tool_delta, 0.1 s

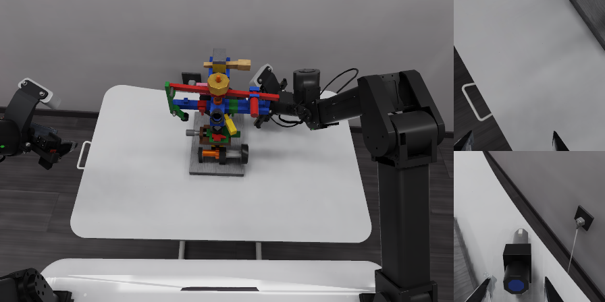R 78 654 525, -77 45 46, 51 1 86, 36. L -316 512 305, 37 79 49, 84 -6 -54, 58. Camera 700, 3 88 48, 100 -3 0

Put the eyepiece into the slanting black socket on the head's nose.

R501500521500500500501 L500500500500500500502
